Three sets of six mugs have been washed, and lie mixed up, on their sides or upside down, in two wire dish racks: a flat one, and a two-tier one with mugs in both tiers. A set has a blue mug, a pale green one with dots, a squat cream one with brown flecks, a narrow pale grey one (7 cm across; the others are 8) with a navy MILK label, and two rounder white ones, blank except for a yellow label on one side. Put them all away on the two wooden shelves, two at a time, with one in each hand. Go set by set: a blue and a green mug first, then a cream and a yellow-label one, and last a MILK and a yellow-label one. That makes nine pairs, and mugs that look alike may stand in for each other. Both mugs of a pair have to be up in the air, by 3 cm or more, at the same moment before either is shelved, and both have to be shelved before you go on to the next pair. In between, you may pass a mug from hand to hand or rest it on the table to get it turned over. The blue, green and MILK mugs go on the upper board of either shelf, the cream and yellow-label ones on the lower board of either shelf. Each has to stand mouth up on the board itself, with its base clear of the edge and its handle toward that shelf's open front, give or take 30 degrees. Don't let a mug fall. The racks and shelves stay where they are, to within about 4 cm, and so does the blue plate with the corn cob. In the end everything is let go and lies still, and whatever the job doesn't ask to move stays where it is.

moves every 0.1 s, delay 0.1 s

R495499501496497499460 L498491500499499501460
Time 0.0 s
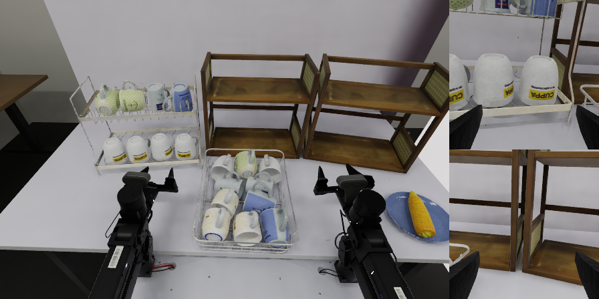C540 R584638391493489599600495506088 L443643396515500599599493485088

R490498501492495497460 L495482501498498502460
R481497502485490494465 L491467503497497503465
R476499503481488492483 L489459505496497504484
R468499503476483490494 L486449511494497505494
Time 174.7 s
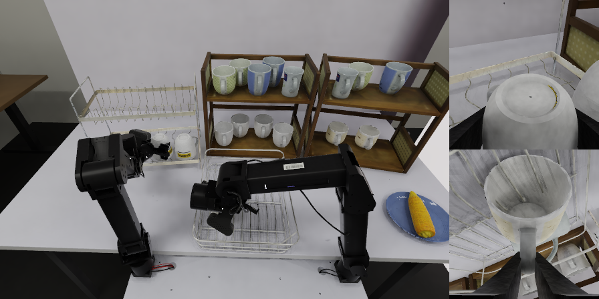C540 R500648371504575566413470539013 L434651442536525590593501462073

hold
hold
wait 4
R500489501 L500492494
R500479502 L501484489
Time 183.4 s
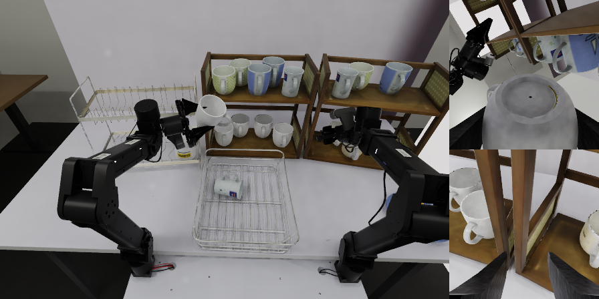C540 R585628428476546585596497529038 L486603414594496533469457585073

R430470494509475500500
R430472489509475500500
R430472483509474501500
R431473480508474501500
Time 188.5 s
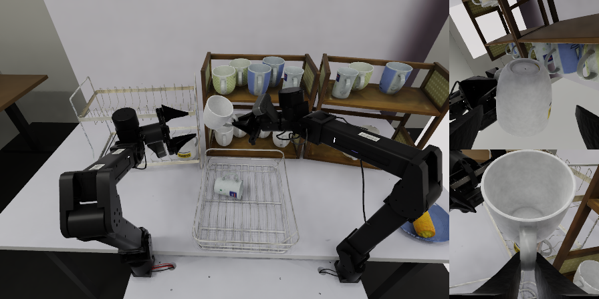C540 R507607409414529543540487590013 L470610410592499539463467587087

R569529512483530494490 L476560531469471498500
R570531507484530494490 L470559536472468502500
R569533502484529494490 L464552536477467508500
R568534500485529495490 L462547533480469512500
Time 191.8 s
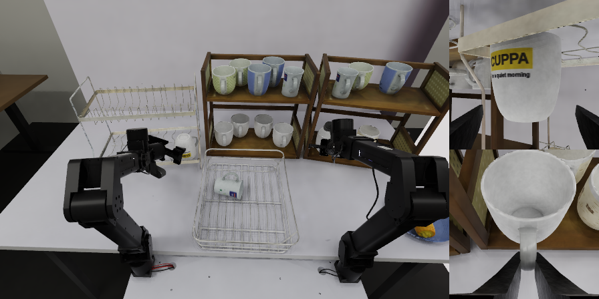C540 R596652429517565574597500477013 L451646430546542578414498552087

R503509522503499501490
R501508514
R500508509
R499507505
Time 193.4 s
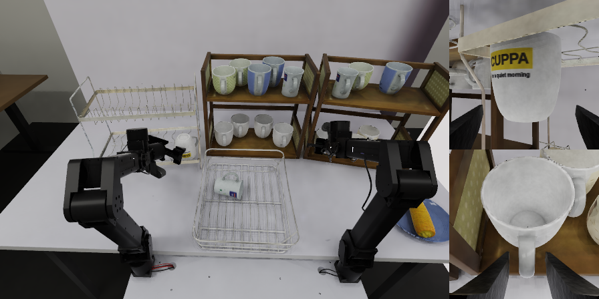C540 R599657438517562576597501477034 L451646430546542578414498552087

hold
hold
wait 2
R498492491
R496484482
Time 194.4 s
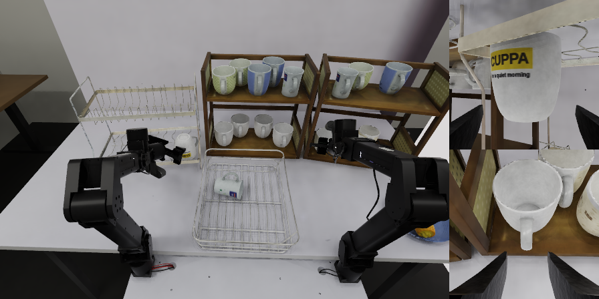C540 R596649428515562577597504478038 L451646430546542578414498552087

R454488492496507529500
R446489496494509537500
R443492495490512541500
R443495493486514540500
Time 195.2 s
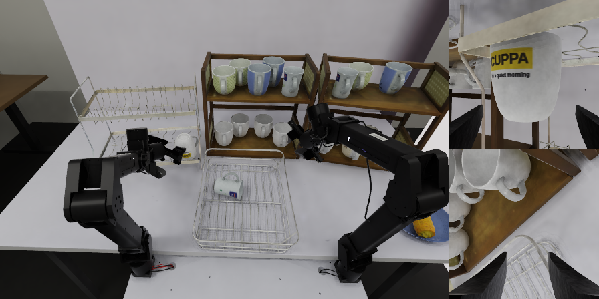C540 R556643422473577558555562444038 L451646430546542578414498552087

R450497482471520528500
R451497480469520525500
R454499478466521521500
R456501477464522518500
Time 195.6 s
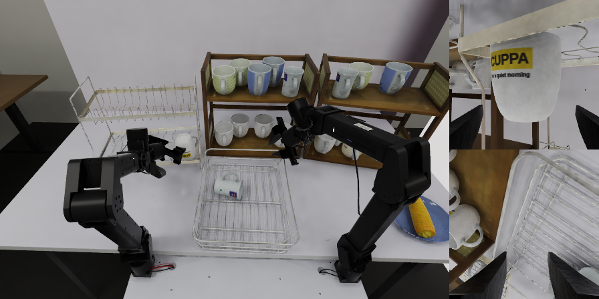C540 R536641416455581537518549414038 L451646430546542578414498552087

R458504474462522514500
R460505472462522511500
R462506471462522506500
R465507471461522503500
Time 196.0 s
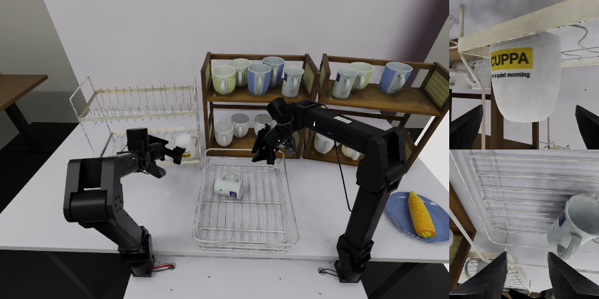C540 R519642408447584512488506401038 L451646430546542578414498552087

R474507475468519500500
R482505480474515499500
R492502489485509499500
R498501494493504499500
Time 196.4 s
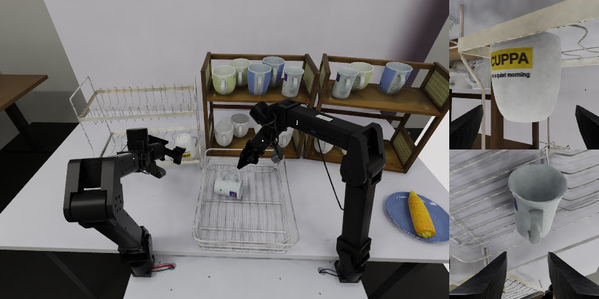C540 R509645401445583493468471410038 L451646430546542578414498552087

R501500497497501499500
R501500498
R501501498
R502501498
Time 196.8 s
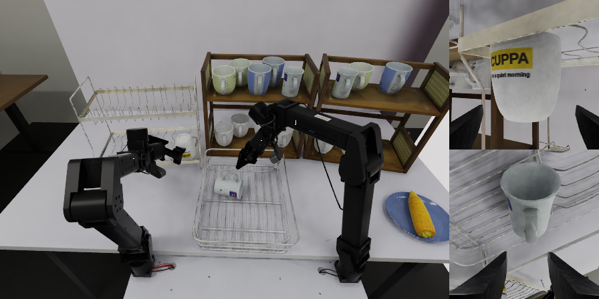C540 R508644400445583491466468411038 L451646430546542578414498552087

R501501498
hold
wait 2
R493508498501500500500 L505504506
R486515496502499500500 L510508513499501499500
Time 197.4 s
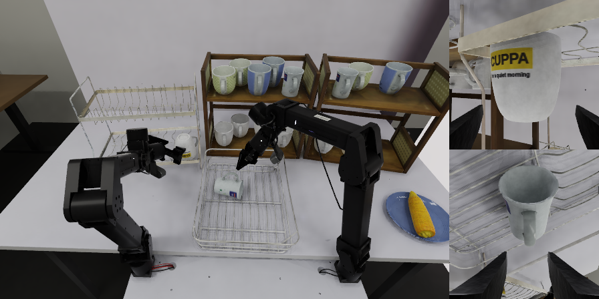C540 R508645399446583490466467412038 L451646430546542578414498552087

R484518497 L511510518
R488518500 L511509519
R492515501 L508507517
R493511500 L507505514
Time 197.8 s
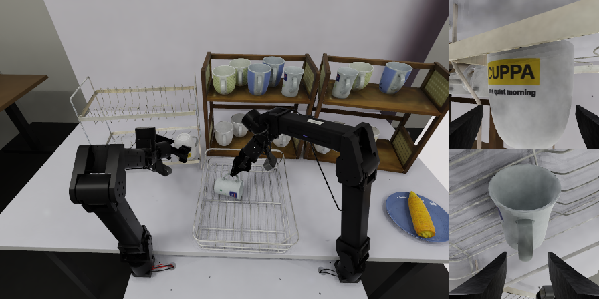C540 R503651398446583490467468411038 L455650436548543577415499553087

R496506501 L506504511
R499504501 L505504509
R500502501501500500462 L502503505
R500502501501500500462 L500502502
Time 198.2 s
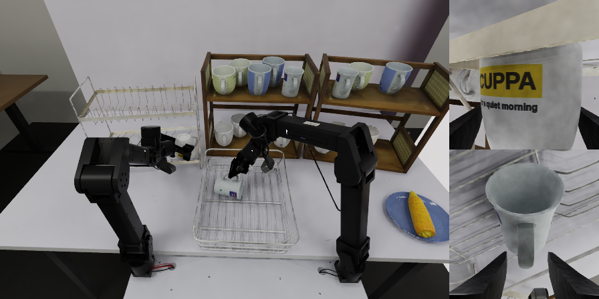C540 R502653398445583490467468411031 L458652440548542577415499553087

R500501501501500500477
R500501501501500500488
R500501501501500500488
R500501500501500500488
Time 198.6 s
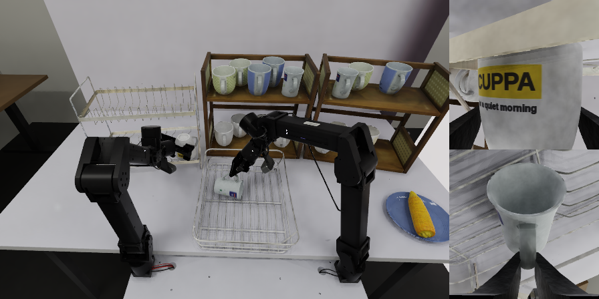C540 R502653398445583490467468411013 L458652440547542577415499553087

L500501500500500499460
L500501500500500499460
L500501500500499500460
L500501500500499500460
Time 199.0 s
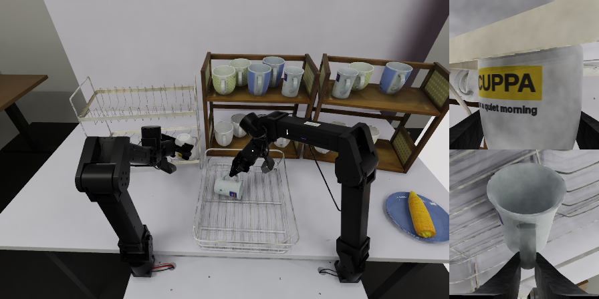C540 R502653398445583491467468411013 L458652441547542578415499552075

L500501500499500500460
hold
hold
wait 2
R499489499 L499491501
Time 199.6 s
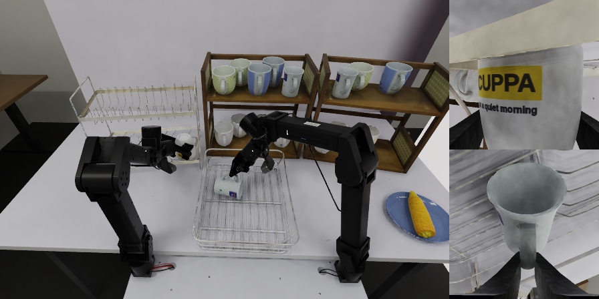C540 R502653398445583491467469411013 L458652441547542578415499552075

R498478498 L498481503
R507462504504498501490 L497472504
R515448510508496504490 L498462507503500500490
R530442517516494505490 L492472497501499499490
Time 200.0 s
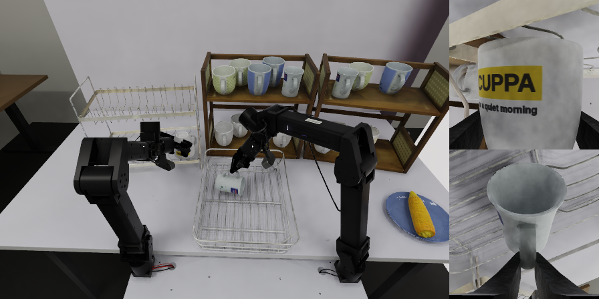C540 R503646399448585493468473409013 L456648441546546576414502551075

R540441521522492505490 L485487486497498499490
R547444520526490502490 L483493471492498498490
R550447518528489501490 L486490462491500498490
R553451514529488497490 L498478460495505496490
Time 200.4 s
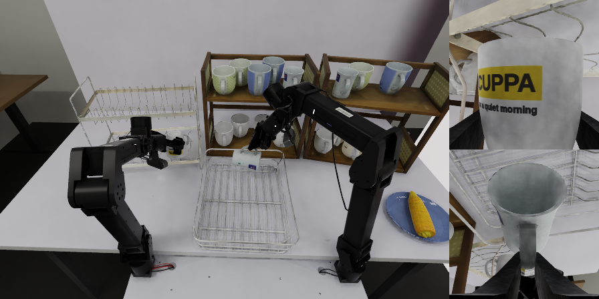C540 R520627407446583512476498403013 L449645434542553573411507546075

R555452513530488495490 L508472462499508496490
R558455510531488491490 L525460465504514494490
R560457507531487488490 L535451469507518493490
R562459503531487483490 L547445474510523492490
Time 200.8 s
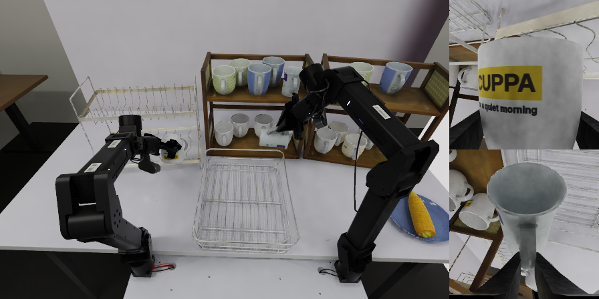C540 R542613411452581534490533406013 L452636419550555567416514552075

R563461500531486480490 L555443476512526491490
R564463497530485475490 L558442478513527491490
R565464496530485471490 L558441479514527491490
R564466495527485467490 L556442478515527491490
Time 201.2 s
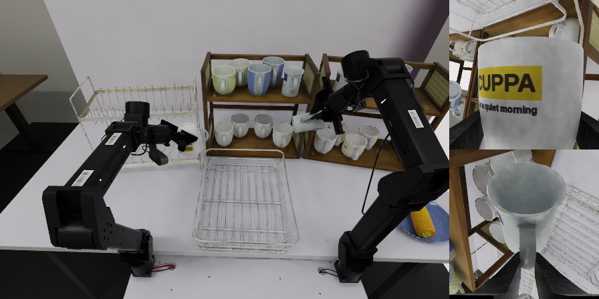C540 R567601411467577554516561423013 L471618411573543553437514576075

R562466494525485464490 L555443476515527491490
R559468498522484462490 L553442473516527490490
R558468502520484460490 L551441470516527490490
R556468510518484458490 L541450472514522491490
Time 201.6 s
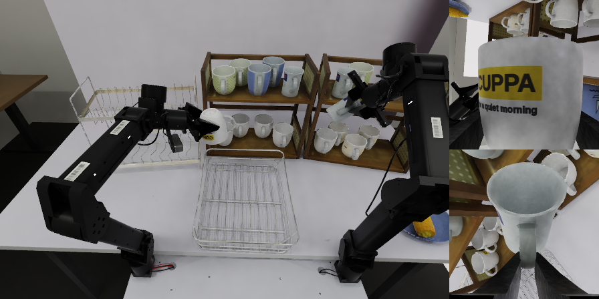C540 R588594408488573567551563441013 L489603404589531535462508592075

R555465515517484457490 L530459474512518492490
R555467521514484457490 L516474484508510495490
R556471523511484457490 L506483491506506496490
R547475520508487464490 L501488495505503497490
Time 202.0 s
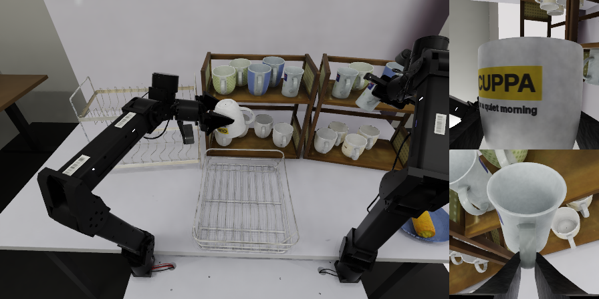C540 R613588413511564576588530462013 L501591396596521517482500598075

R536477515507489470490 L501488496504503497490
R518478508507493482490 L501488495504503497490
R506479504508496491490 L501488495505503497490
R499481502508498496490 L501490496504502498490
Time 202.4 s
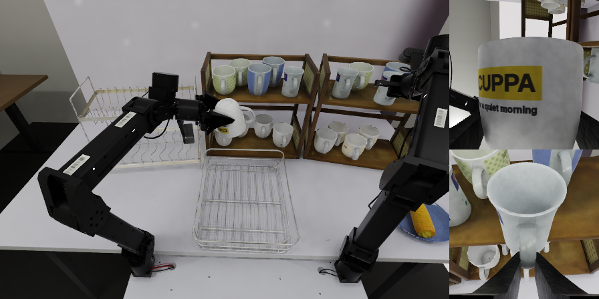C540 R625586417520560577596503472013 L502590396597520516483499599075

R499481501508498497490 L501493497
R499481502507499497490 L500497498
R499482502507498497490
R500485501506499498490
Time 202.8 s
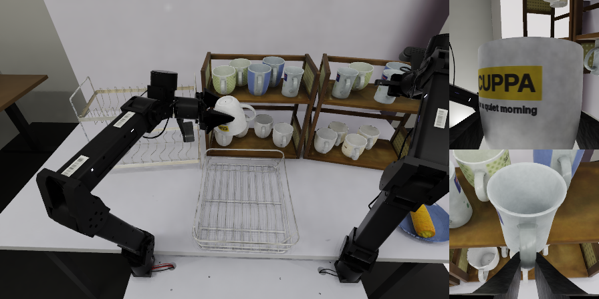C540 R625585418521558579596502473013 L502588395597519516485497599075

R499491501504499499490
R499496500
hold
hold
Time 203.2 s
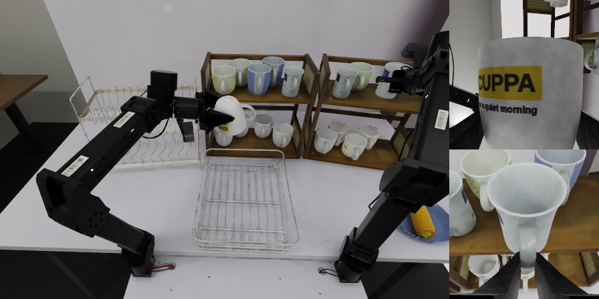C540 R625582418521554582597502474013 L502588395597518516485497599075

hold
hold
hold
hold
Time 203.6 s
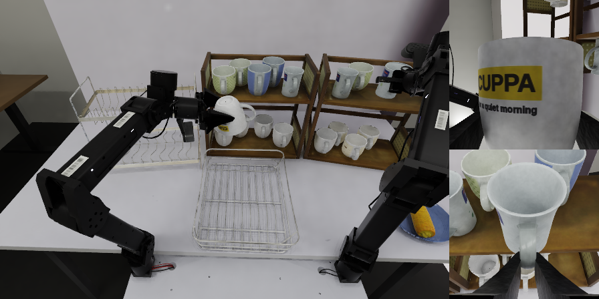C540 R625582418521554582597502474013 L502588395597518516485497599075

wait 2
R503508512
R506516524499500499490
R508517528
R508514526
R506510520
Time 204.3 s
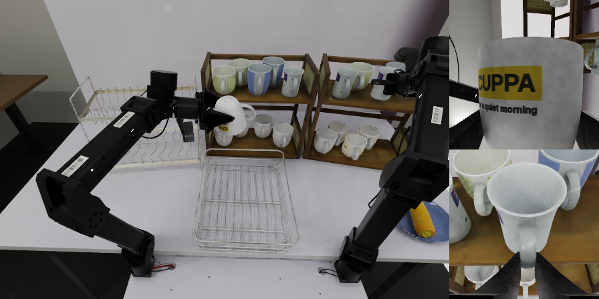C540 R627587426520555581597501475013 L502588395597518516485497599075

R505509516
R504509511
R503509507
R502508504
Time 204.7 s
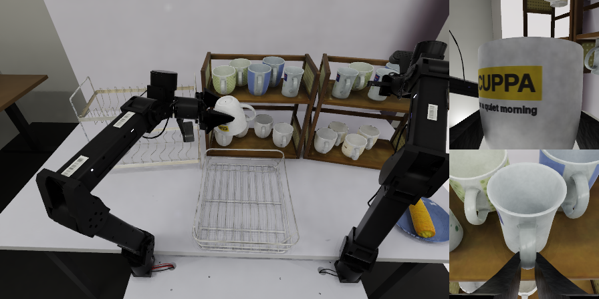C540 R628591431520555581597501475013 L502588395597518516485497599075

R501506501
R501502500
R501502499
R501502499500501500522
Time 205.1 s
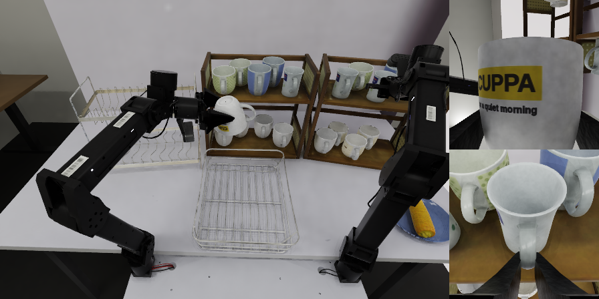C540 R628593432520554582597501475013 L502588395597518516485497599075

R501501499500501500522
R501503499498501500516
R500511498495501502500
R500511498496501501500
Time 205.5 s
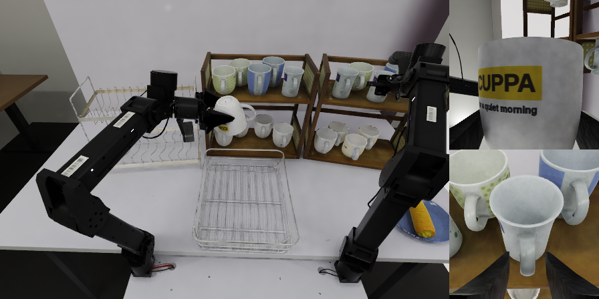C540 R628591432521551583597501475033 L502588395597518516485497599075

R500505498
R500502499
hold
hold
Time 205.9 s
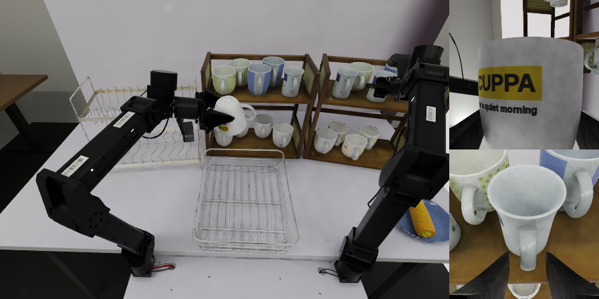C540 R628593432521553582597501475033 L502588395597518516485497599075

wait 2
R498494488
R496486476
R492478468500498499505
R488475467501495498505
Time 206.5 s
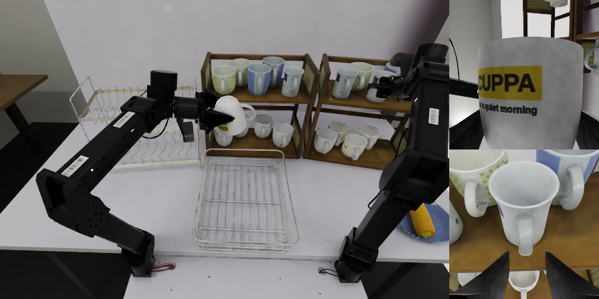C540 R627590426522554582597501474034 L502588395597518516485497599075

R481480479502490494500
R476485492504486491500
R470488508507479485500
R467489518509475480500
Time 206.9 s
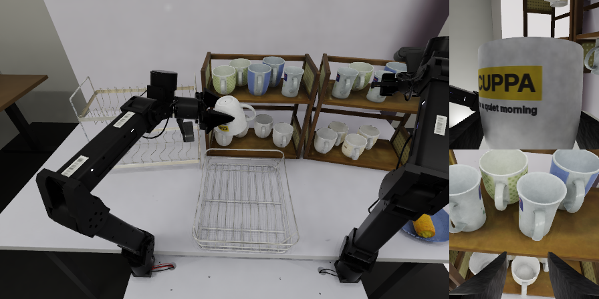C540 R620582419516548586599493486038 L502588395597518516485497599075

R462491524513471474500
R458492526516469471500
R455491524519469470500
R454490520521470469500
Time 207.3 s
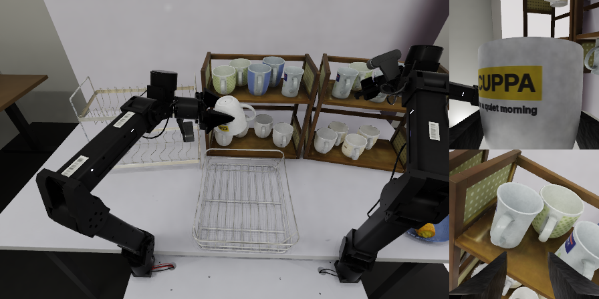C540 R605582427495534594591462518038 L502588395597518516485497599075

R453491515523472469500
R451490510525473469500
R451489503527475469500
R452488499529477470500
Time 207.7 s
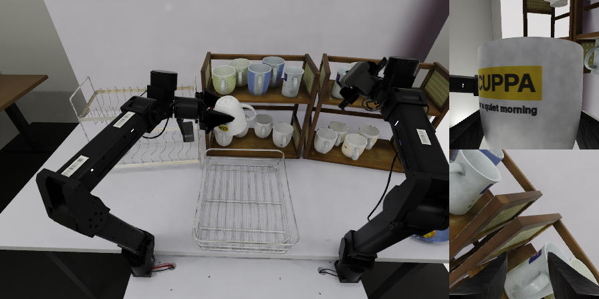C540 R588581433470515594559425531038 L502588395597518516485497599075

R454488493531479471500
R455488489532481471500
R456491485534483472500
R457493481535485473500
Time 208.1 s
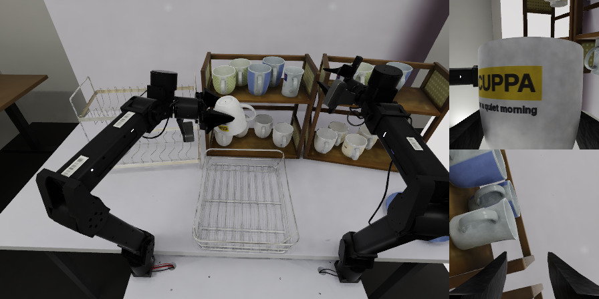C540 R570578431447496585521403508038 L502588395597518516485497599075

R459497478536487475500
R461499475538487476500
R463502472539489477500
R463504469540490478500
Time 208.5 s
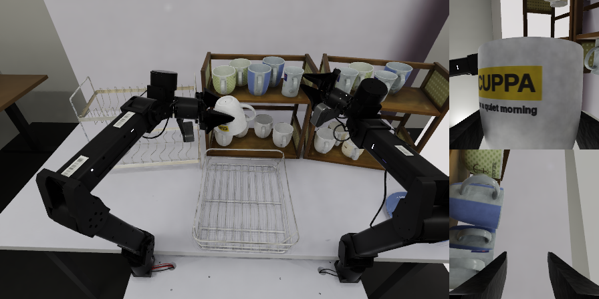C540 R554579423429481568492407465038 L502588395597518516485497599075

R465508466541492480500
R467511464542492481500
R470514461544493484500
R471517459544494485500
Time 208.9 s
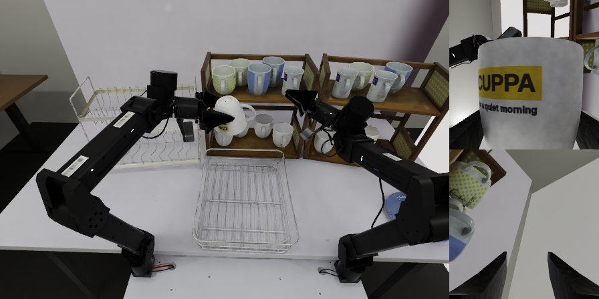C540 R541584410416472546478440423038 L502588395597518516485497599075

R475519457543495488500
R478520457543495490500
R485517465535497493500
R490513472528498495500
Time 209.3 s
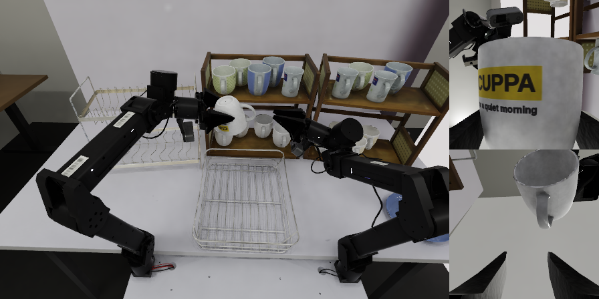C540 R531592395408467522480490403038 L502588395597518516485497599075

R495506485516499498500
R498502495507500499500
hold
hold
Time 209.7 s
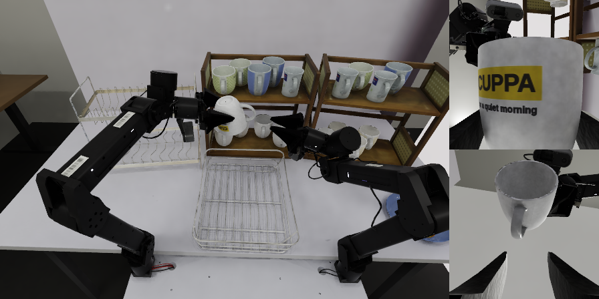C540 R529594390407466514482509402038 L502588395597518516485497599075

hold
hold
R499497503499496500500
R497493507498492501500
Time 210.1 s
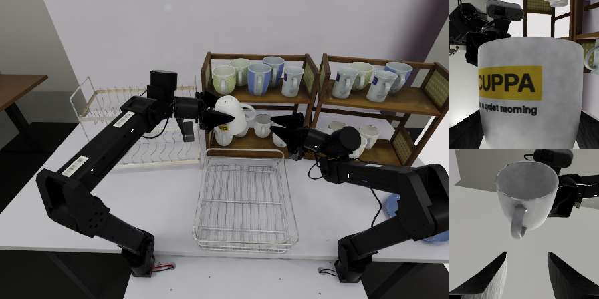C540 R529594390407467515481509402038 L502588395597518516485497599075

R494492511497488501500
R491494513497486500500
R483494507498489499500
R477492501498494499500
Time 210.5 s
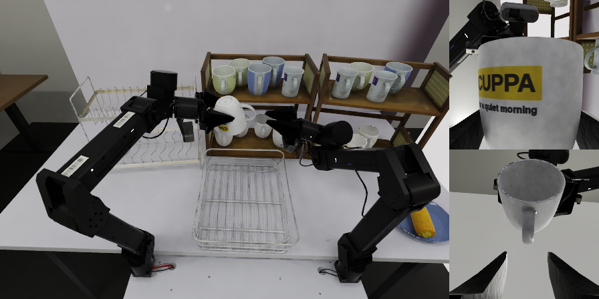C540 R526593395406467502496506400038 L502588395597518516485497599075

R477491499
R480493503
R485494503
R488494503
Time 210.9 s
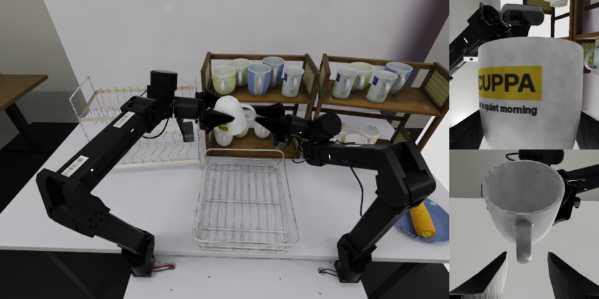C540 R517590394405468497501505400038 L502588395597518516485497599075

R494496503
R498498503
R500498503500501501462
R500498503500501501462
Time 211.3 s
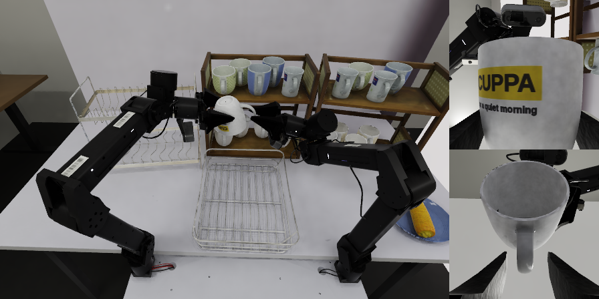C540 R515589394405468498501505400031 L502588395597518516485497599075

R500498502500501501478
R500498501500500501488
R500498501500500501488
R500498501500500501488
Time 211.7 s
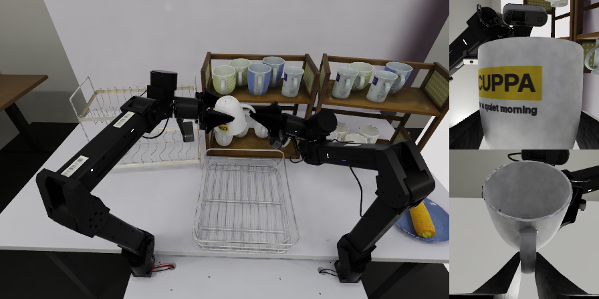C540 R515589395405468498500505400013 L502588395597518516485497599075

hold
hold
hold
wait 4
L501500500500500500514
